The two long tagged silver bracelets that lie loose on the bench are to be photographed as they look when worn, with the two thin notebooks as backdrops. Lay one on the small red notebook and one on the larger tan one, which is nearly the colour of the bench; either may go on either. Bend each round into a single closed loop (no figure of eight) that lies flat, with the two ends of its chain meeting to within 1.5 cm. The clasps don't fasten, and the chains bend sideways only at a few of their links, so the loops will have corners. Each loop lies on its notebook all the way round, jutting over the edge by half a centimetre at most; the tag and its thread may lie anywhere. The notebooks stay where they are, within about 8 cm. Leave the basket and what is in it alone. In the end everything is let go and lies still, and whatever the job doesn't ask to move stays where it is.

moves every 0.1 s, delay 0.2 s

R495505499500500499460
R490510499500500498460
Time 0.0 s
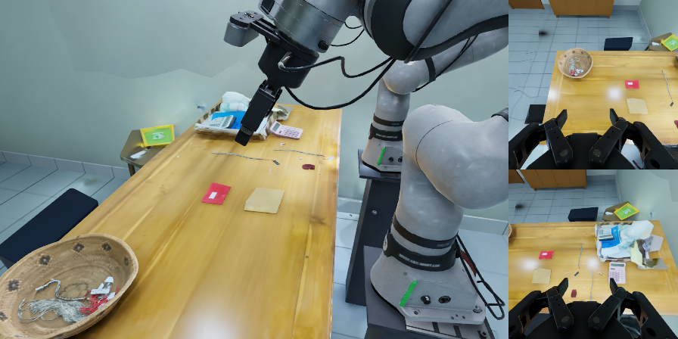C530 R543554549453588511526501597088e686505501 L500557373455589511523499597089e650506359

R475523497499500496460
R460534495498501494460
R444548493497501491460
R433558492497501488467
R425563492496502487476
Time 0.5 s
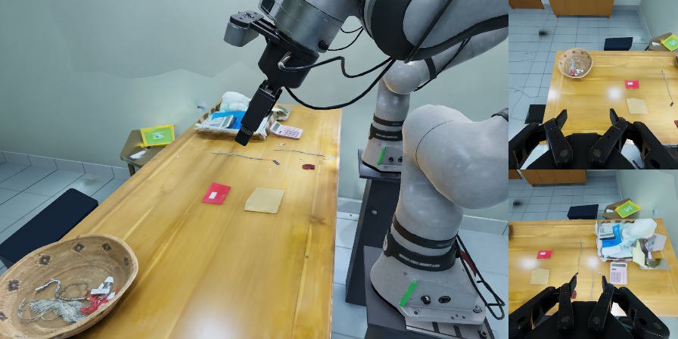C530 R537562548457590511526501597050e676497504 L500557373455589511523499597089e650506359

R420564493496502486485
R417564494496502486495
R415564495496502486500
R414564495496502487500
R414565495496502487500
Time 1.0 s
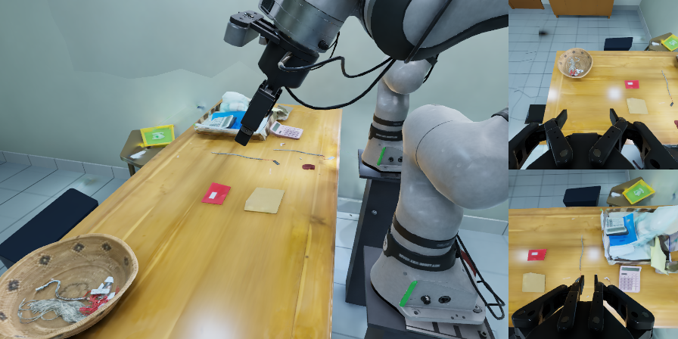C530 R514586544472596508526500596026e640481513 L500557373455589511523499597089e650506359

R414565494496502488500
R414565494496503488500
R415565493496503488500
R417565493496503487500
R426557493496502488500
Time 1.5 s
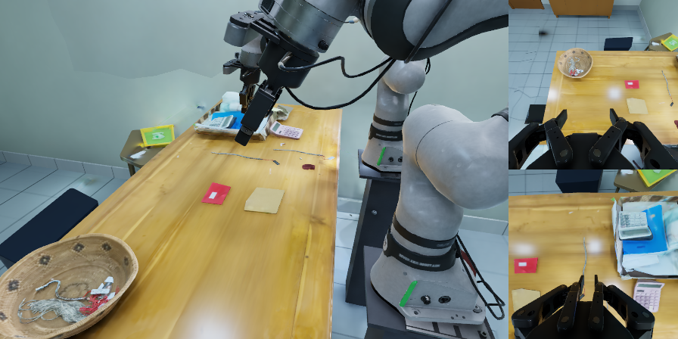C530 R488609542487599504528500596026e598484519 L500557373455589511523499597089e650506359

R434549494496502490500
R449534495497502492500
R461522496498502494500
R475509497498502497500
R484500496498502498500
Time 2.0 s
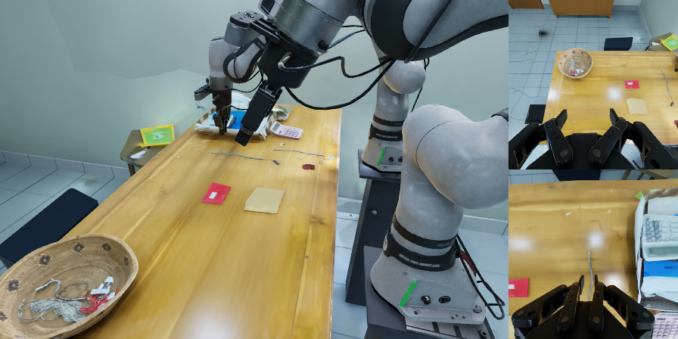C530 R469629540498600501528499596026e572499521 L500557373455589511523499597089e650506359

R491495496499502499500
R495494496
R497494496
R498495496
R498496497
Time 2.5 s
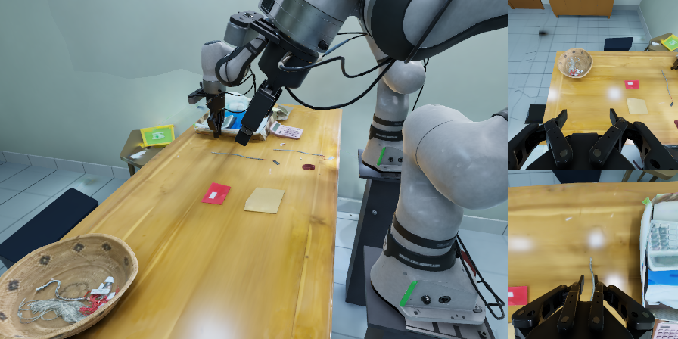C530 R465629540499600501529499596026e568503521 L500557373455589511523499597089e650506359

R498497498
hold
hold
hold
hold
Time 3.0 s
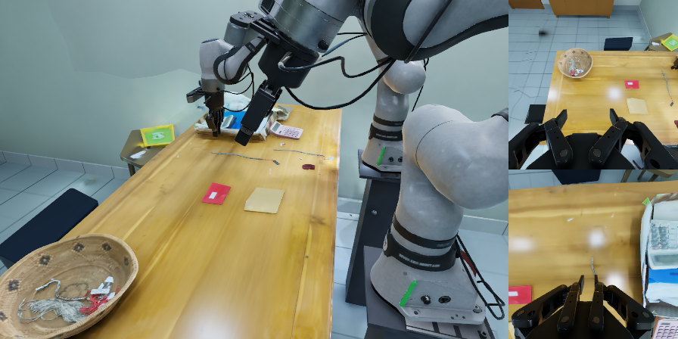C530 R465628539500600500530500596026e568503521 L500557373455589511523499597089e650506359

hold
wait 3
R495514503500502500500
R490528506500503500500
R486538508500504500500
R486533507500503500500
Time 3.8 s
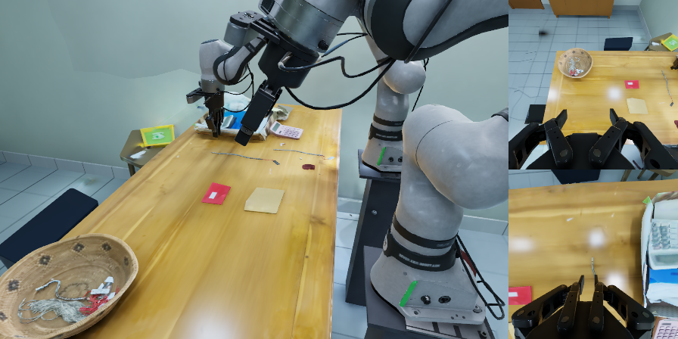C530 R464632539501600500531500595026e565506522 L500557373455589511523499597089e650506359

R486532506
R487527505500502502500
R488524505500502503500
R490521505500502503500
R491515504500501503500
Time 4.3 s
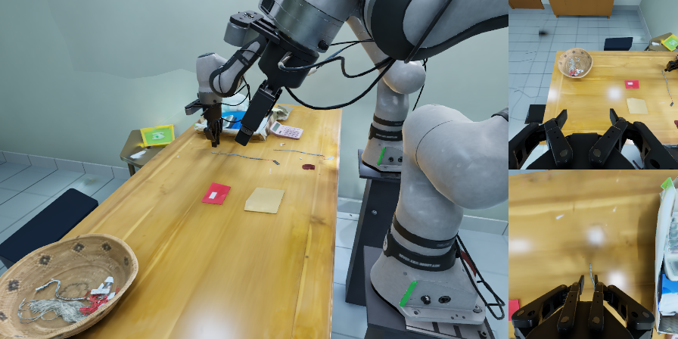C530 R462643541503600500534499594026e560512522 L500557373455589511523499597089e650506359

R493512504
R493510503
R494510503
R495508503
R495508503
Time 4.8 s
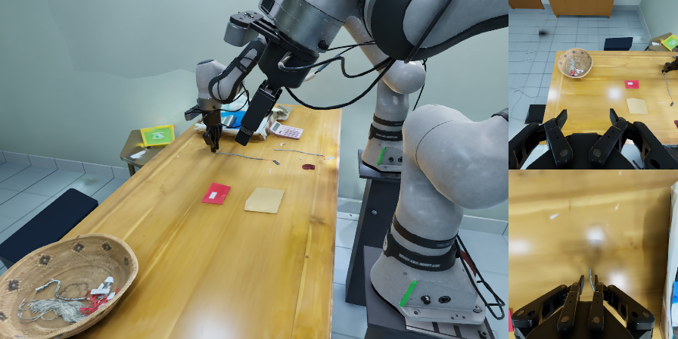C530 R461647541502600500534499594026e558516523 L500557373455589511523499597089e650506359

R495507503
R495506503
R495505503
R495504503
R495503503
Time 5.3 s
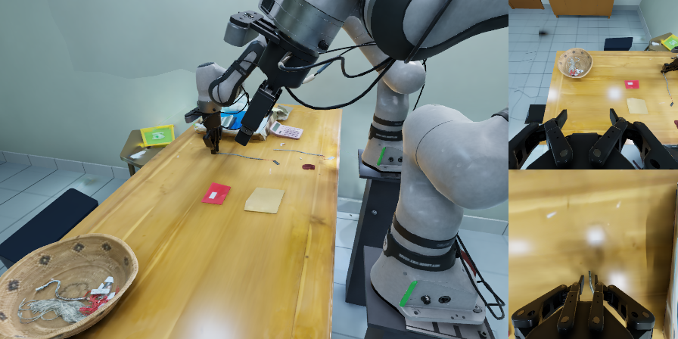C530 R461649541502600500534499594026e557517523 L500557373455589511523499597089e650506359

R496503502
R496503502
R496503502
R496503502
R496503502
R496502502
R497502502
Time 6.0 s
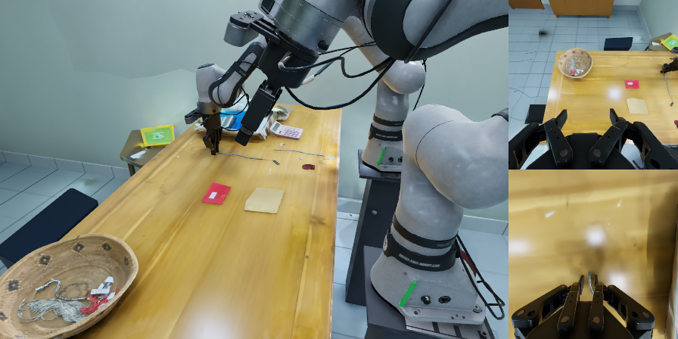C530 R461650541502600500534499594026e557517523 L500557373455589511523499597089e650506359

R499502501
hold
R501502499
R502502499
R502502499
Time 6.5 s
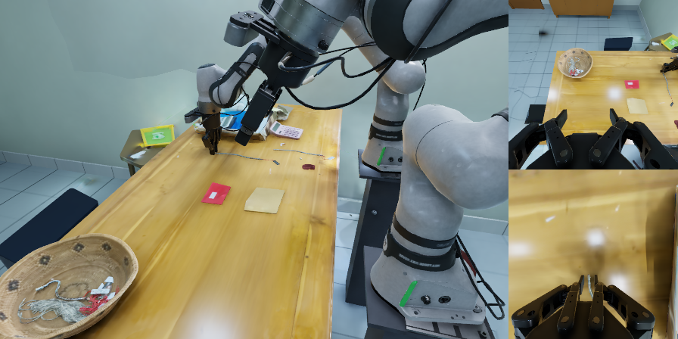C530 R459650542500600500535500594026e557518523 L500557373455589511523499597089e650506359

R502502499
R502502498
R502502499
R502502499
R502502499
R502502499500500500474
R502502499500500500474
R502502498500500500477
R503502497500499499486
R503501497500499499495
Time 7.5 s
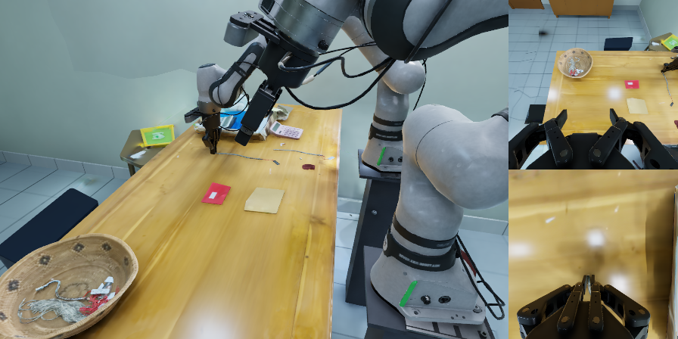C530 R459650542499600500535500594005e557518524 L500557373455589511523499597089e650506359

R503501498500499499495
R503501498500499499495
R503501498
R503501498
R503501498
R503501498
R503494498
R503488498
R504486496500496499495
R504484495501494499495
R505479493501485499495
R506475492501478499495
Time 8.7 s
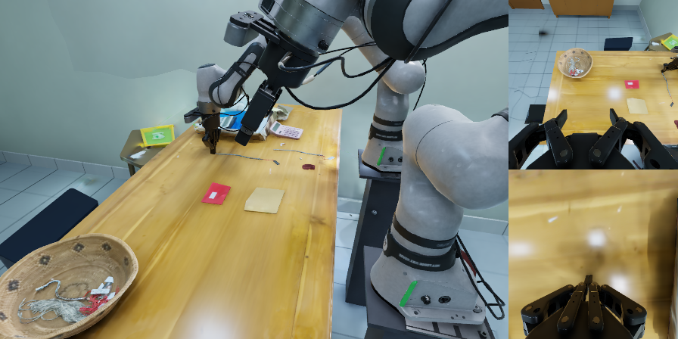C530 R459650540499600499533501594005e557517523 L500557373455589511523499597089e650506359

R507472490502469499495
R508470490502464499495
R509470491502461499495
R510471492502459498495
R511473493502458498495
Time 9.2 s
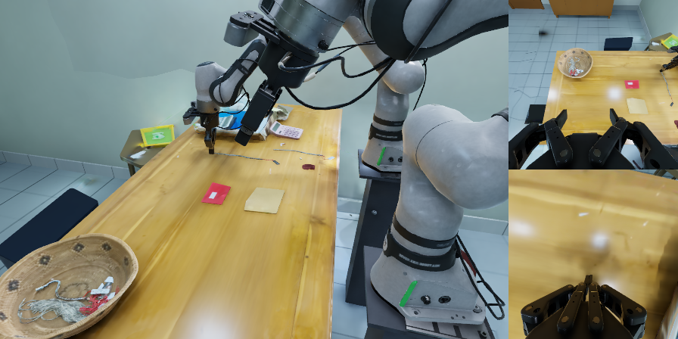C530 R458646534498600499492501600005e559515524 L500557373455589511523499597089e650506359

R510474493502458498495
R510476492502458499495
R510478491502458499495
R511481489502458499495
R511483487503459499495
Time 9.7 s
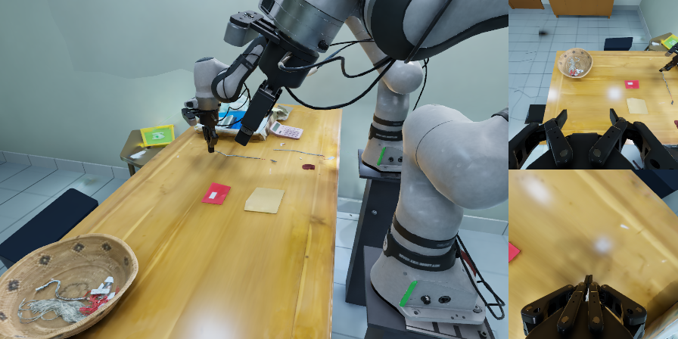C530 R459642527499600498442501581005e561512525 L500557373455589511523499597089e650506359

R511484484503459499495
R511485481503458499495
R512485473503458499495
R513486467503458500495
R515486458503463500495
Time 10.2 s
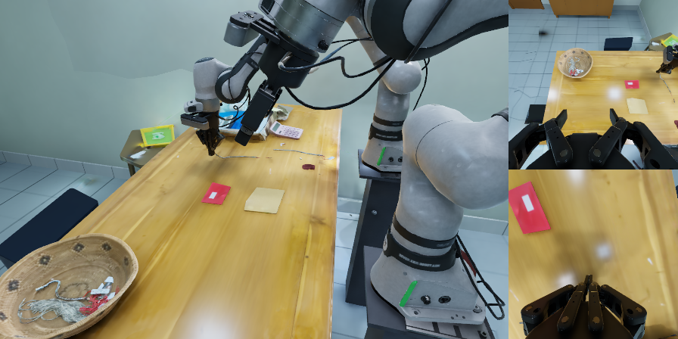C530 R461641517499600497411501545005e562511525 L500557373455589511523499597089e650506359

R516486452503467500495
R515486453503476500495
R513486457504482501495
R509487471504489501495
R506487484504493501495
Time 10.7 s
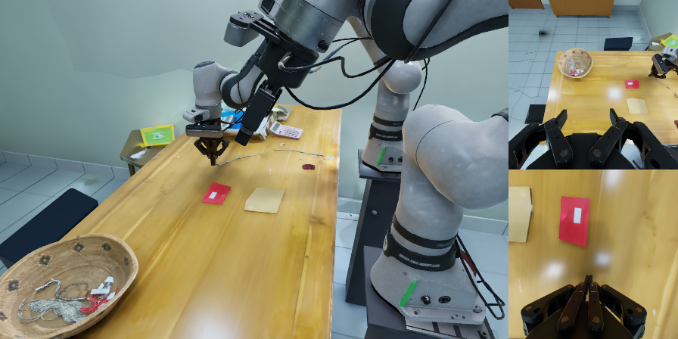C530 R466641495501600496400502508005e562509521 L500557373455589511523499597089e650506359

R503488498504497501495
R501488507504498502495
R500488511504499502495
R500488512504499502495
R499488511504500502495
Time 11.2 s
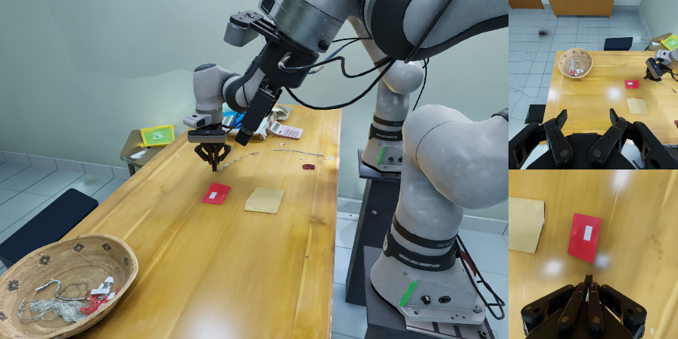C530 R468641488502600496400502503005e563509518 L500557373455589511523499597089e650506359

R499488511504500502495
R499489510503500501495
R500492507
R501496504
R502500501
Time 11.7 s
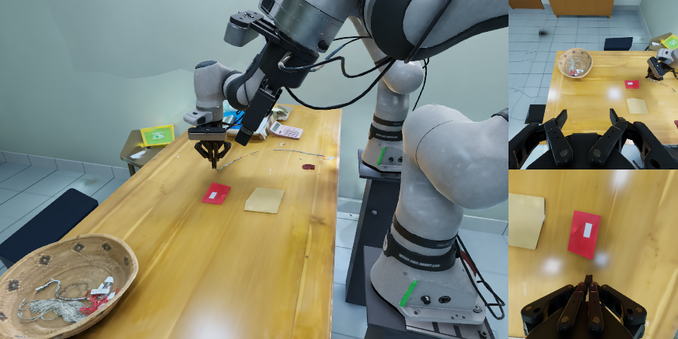C530 R467638491500600499400500502005e564507518 L500557373455589511523499597089e650506359

R502502500
R501502499
hold
hold
hold
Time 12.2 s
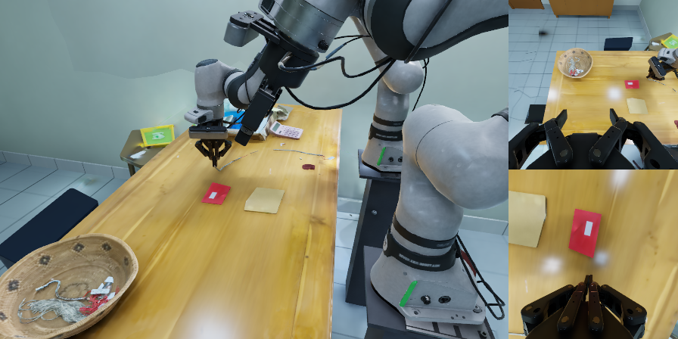C530 R468637491500600500400500502005e565506518 L500557373455589511523499597089e650506359

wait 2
R498500499
R498500499
R497500499
R498500495
R499500490
R501502477
R503503466500501500495
R500507454500509500495
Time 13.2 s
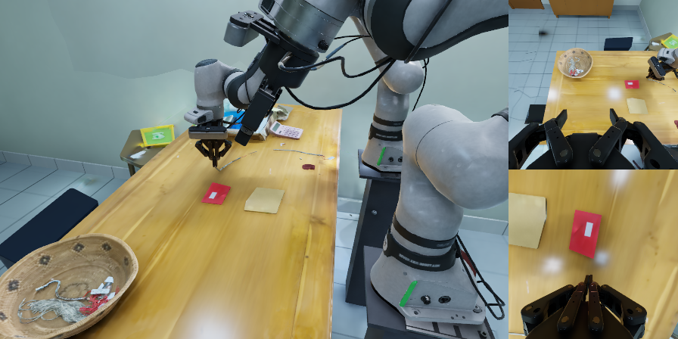C530 R468637488500600500400500503005e564507515 L500557373455589511523499597089e650506359

R496511447500516500495
R490517445500520500495
R486522445500521500495
R483525448499518500495
R482526450499514500495
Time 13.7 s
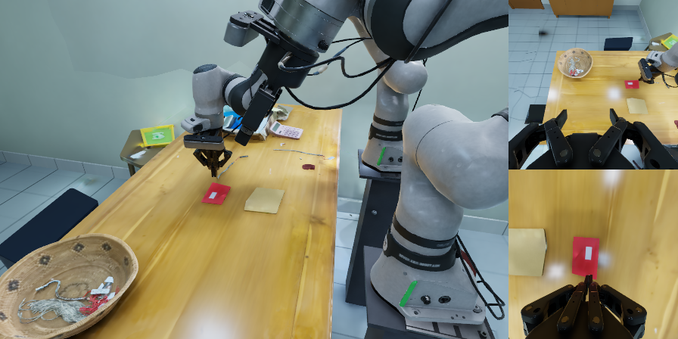C530 R469639470500600501402500520005e562510508 L500557373455589511523499597089e650506359

R483523456499510499495
R484520461499508499495
R486515467499504499495
R488512472498500500495
R492510477498493500495
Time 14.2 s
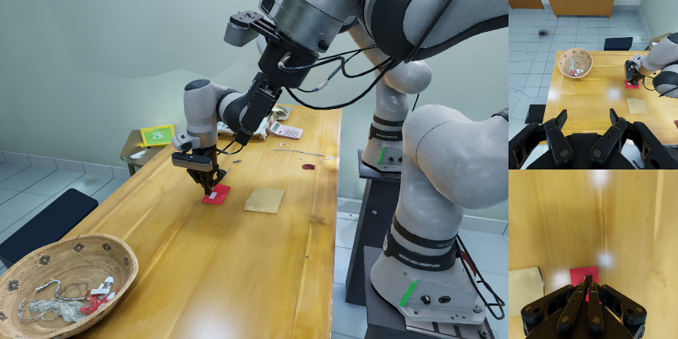C530 R465645454500600501405499532005e558518500 L500557373455589511523499597089e650506359

R496508480499486499495
R500507484499480499495
R502506486499477499495
R506506491499471499495
R509506496498466499495
